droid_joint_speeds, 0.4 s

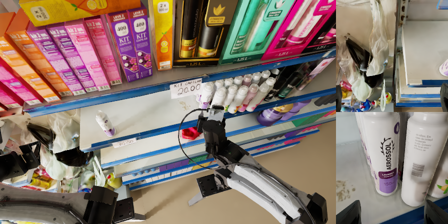R joints 26 31 17 -8 45 16, 255 -257 86, 90 -34 -27, -35 -94 0, 62. L joints 70 65 88 -86 51 56, 190 388 253, 83 0 -56, 1 -100 1, 98. Camera -81 18 707, 53 -14 -84, -25 -97 0

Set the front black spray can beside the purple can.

[-0.29, -0.11, -0.04, 0.00, -0.23, -0.11, 0.36, 0.00, 0.00, 0.00, 0.00, 0.00, 0.00, 0.00]
